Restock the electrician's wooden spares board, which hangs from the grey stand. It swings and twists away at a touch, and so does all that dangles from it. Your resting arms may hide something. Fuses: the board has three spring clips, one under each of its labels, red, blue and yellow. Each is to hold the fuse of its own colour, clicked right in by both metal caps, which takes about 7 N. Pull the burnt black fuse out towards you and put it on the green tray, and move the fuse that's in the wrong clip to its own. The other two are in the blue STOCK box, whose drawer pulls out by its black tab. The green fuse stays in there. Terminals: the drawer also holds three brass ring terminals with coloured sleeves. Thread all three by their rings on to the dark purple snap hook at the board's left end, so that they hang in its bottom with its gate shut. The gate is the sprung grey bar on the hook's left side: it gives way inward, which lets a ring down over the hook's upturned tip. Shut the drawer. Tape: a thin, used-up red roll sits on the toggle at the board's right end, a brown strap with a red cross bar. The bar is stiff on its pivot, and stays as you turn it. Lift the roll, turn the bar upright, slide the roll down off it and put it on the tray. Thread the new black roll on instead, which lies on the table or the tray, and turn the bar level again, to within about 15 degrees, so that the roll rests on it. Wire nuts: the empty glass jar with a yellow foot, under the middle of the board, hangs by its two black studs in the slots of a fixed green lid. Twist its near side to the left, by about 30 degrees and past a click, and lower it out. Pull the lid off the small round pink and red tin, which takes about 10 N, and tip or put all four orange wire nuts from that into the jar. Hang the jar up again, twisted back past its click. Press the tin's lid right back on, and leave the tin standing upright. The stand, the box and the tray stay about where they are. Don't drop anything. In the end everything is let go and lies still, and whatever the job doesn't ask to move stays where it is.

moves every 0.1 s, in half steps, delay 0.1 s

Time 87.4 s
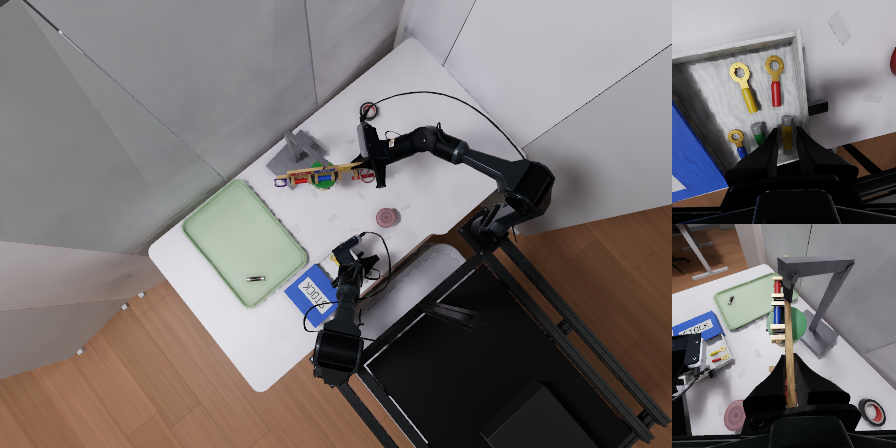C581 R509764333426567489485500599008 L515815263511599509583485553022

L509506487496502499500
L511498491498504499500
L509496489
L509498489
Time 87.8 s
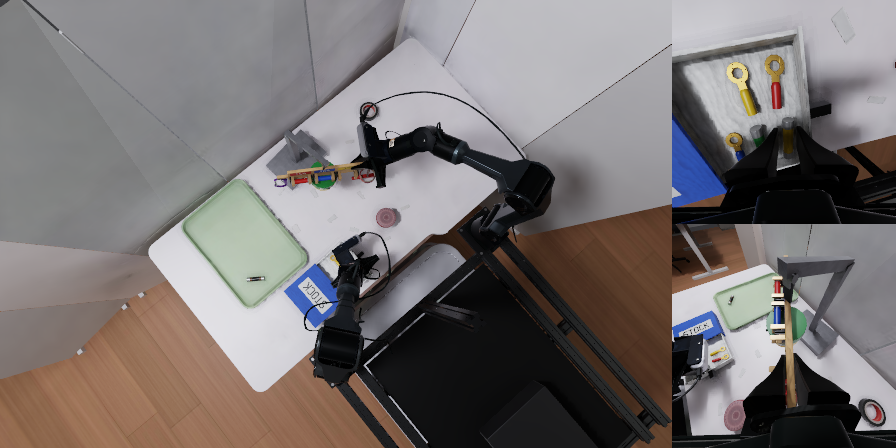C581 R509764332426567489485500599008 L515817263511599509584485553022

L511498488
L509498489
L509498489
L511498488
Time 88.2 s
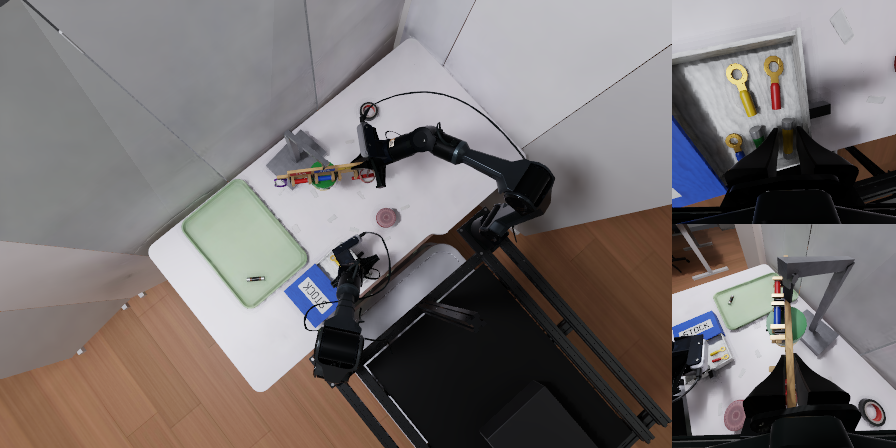C581 R509764332426567489485500599008 L515817263511599510584485553022

L509498487
L510498485
L510498485
L510498485
L509498487
L509498487
L506498487
L506498487
L506498487
L506498487
L506498487
L506498487
L505500491
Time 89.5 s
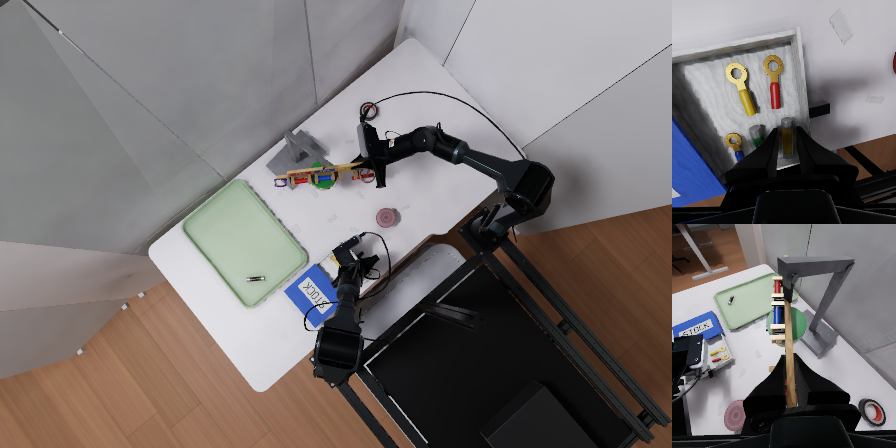C581 R509764332426567489485500599008 L515816263512599510584485553022

L504500493
L504500495
L503500497
L501500496
L501500496
L501500496497500500478
L503500497497500500478
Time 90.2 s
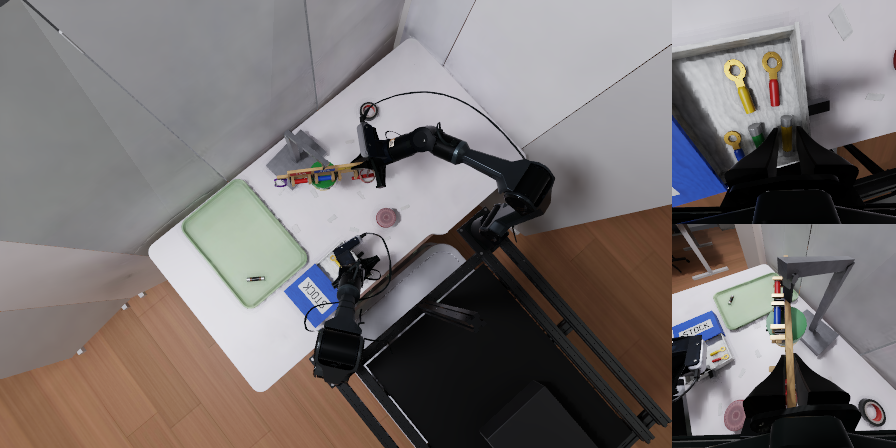C581 R509764332426567489485500599008 L516816262512599510584485552017

L503500497497500500489
L501500498497500500489
L501500498498500499489
hold
hold
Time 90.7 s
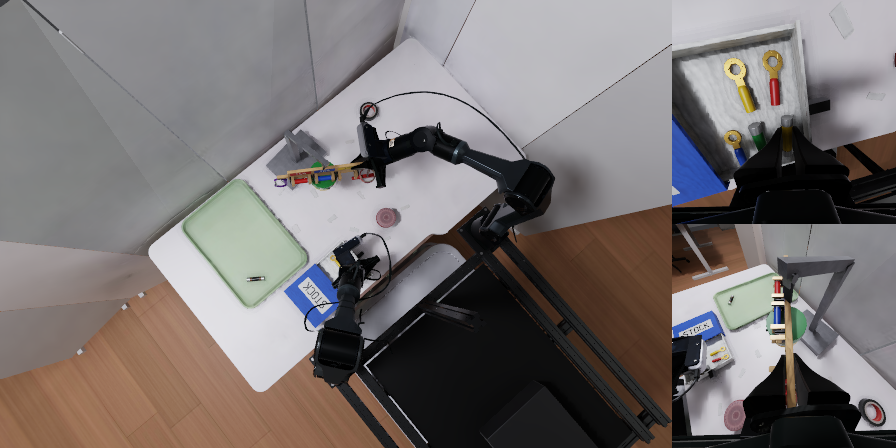C581 R509764332426567489485500599008 L516816262512599509584485553012

L503462505503498500490
L504426511506496500490
L511426539517486493490
L518446564526478488490
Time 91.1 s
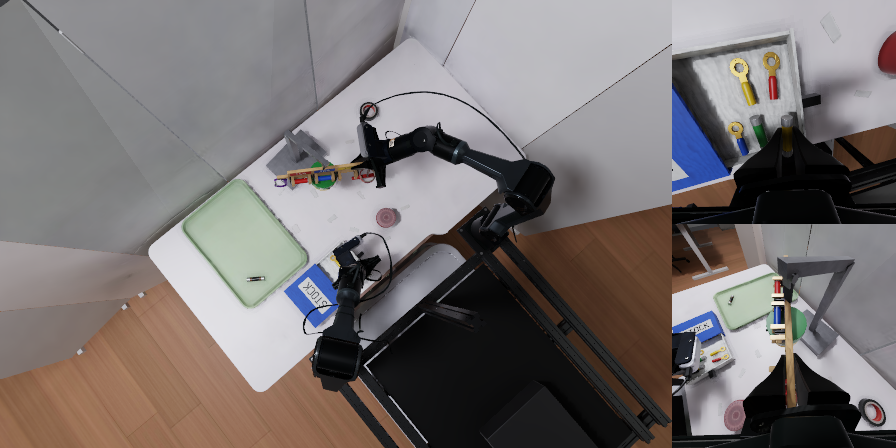C581 R509764332426567489485500599008 L516808263513598511582483554012

L521462579534470485490
L520464589539466483490
L514464587540464482490
L510464580539464483490
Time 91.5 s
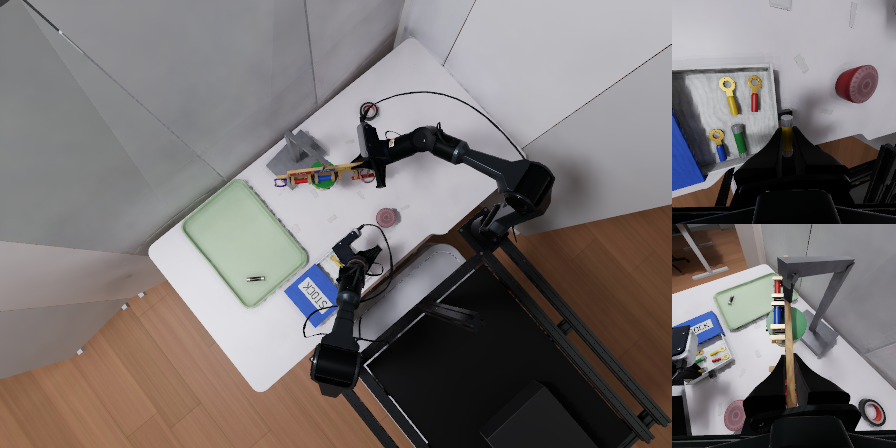C581 R509764332426567489485500599008 L519804274517594530570467563012

L505460579539464483490
L501456575538464480490
L495450573538464480490
L489446573540464482490
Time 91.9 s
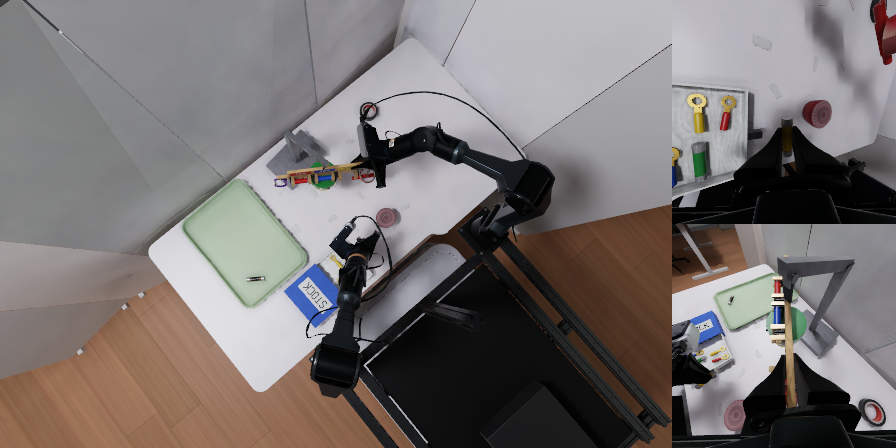C581 R509764332426567489485500599008 L519799286518584552552447567012

L482442569539464483490
L480438565539466483490
L477436560540466482490
L476432558541468483490
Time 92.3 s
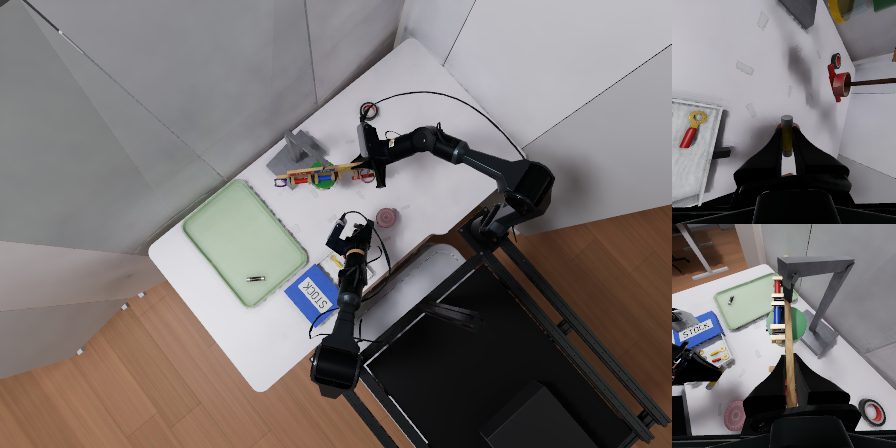C581 R509764332426567489485500599008 L516791296512571570533431564012

L470430553541468483490
L468428549541466483490
L463426542540466482490
L460424540541466483490
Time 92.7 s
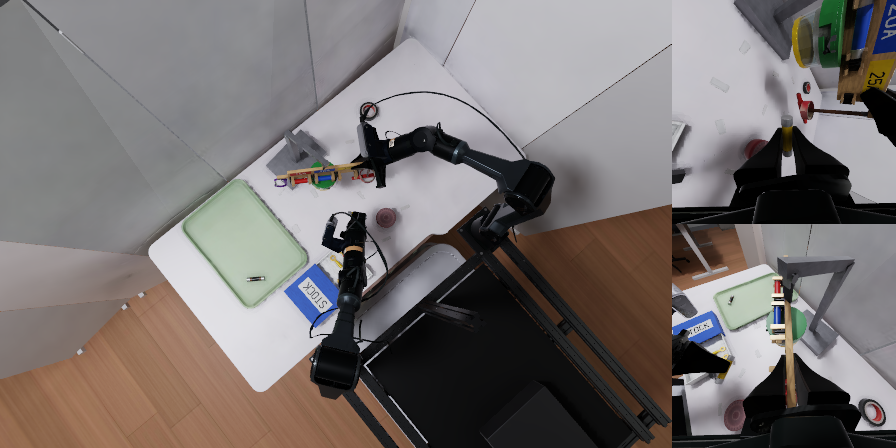C581 R509764332426567489485500599008 L511781304503554584515417553012

L459426544541466483490
L459428549541466483490
L473448556533474486490
L490466557524482491490
